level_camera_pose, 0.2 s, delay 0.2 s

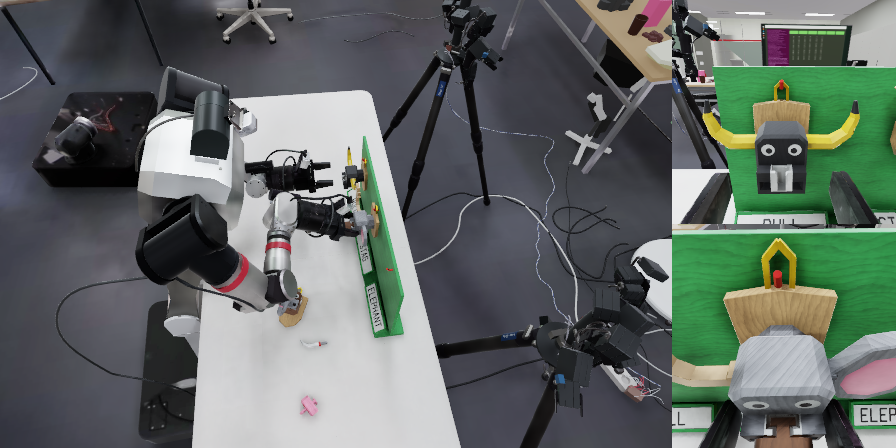R 46 1078 745, 88 46 11, 12 1 -99, 56. L -29 1064 945, 99 -3 12, 12 -1 -99, 69. Camera 1285, 0 82 57, 100 0 0
R512770436588546511512501401056 L493766486599497512512499401069

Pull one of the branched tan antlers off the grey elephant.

R503764435588546512513501401015
